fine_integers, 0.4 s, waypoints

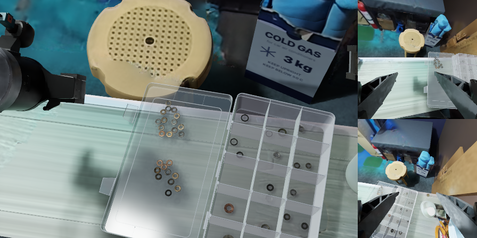R 453 -198 290, 54 7 -84, 15 -99 1, 82. L 402 228 175, 41 -15 -90, -1 -99 15, 81. Camera 95 3 826, 41 6 -91, 15 -99 0
45295,-19804,28994,-29679,-2253,-8903,8209,40184,22783,17462,29218,294,6202,8065

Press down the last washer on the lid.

done
